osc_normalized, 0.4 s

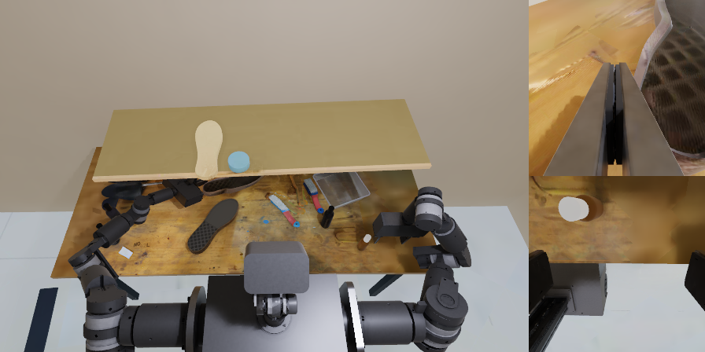R 292 -412 170, 0 2 -100, -2 -100 -2, 86. L 623 271 33, 61 -63 -48, -72 -70 0, 0. Camera -117 23 1190, 55 -1 -83, -1 -100 0

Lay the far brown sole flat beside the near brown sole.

[0.000, 0.000, 0.000, 0.000, 0.000, 0.000, -1.00, -0.033, -0.009, -0.001, -0.001, 0.011, -0.019, 1.00]
